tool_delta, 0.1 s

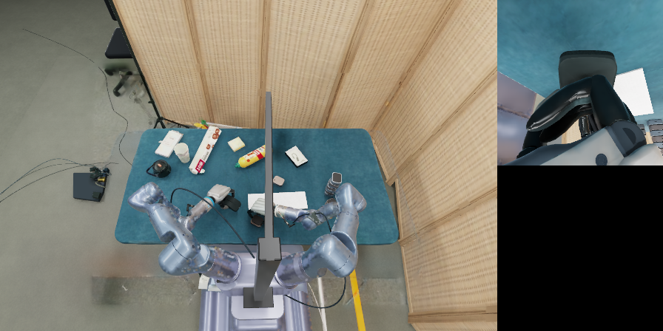R 35 1228 445, -28 82 -50, -87 0 49, 50, tips -24 94 114, -40 136 132, -35 80 77, -48 80 63, -63 77 56. L -105 1186 517, 52 81 -28, 46 0 89, 46, tips 13 97 109, 33 139 133, 34 76 83, 44 79 65, 61 78 58. Camera 1266, -1 85 53, 100 1 0

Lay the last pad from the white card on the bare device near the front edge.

R498501504500499499483t500500500 L500500500500500500483t500500501i500500500
